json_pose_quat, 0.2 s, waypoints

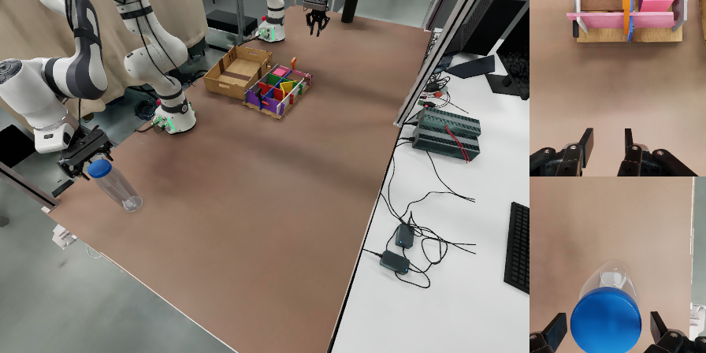R 125 -997 238, 0 0 -100, -1 -100 0, 89. L 381 280 214, -1 -10 -99, -100 8 0, 38. Camera 852 -1152 858, -30 50 -81, 88 48 -2
{"right": {"position": [0.125, -0.997, 0.238], "rotation": [0.000, 1.000, -0.007, 0.002], "gripper": 0.089}, "left": {"position": [0.381, 0.280, 0.214], "rotation": [0.040, 0.678, -0.733, 0.034], "gripper": 0.038}}

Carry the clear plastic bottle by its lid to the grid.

{"right": {"position": [0.126, -0.996, 0.239], "gripper": 0.049}, "left": {"rotation": [0.040, 0.679, -0.732, 0.034]}}
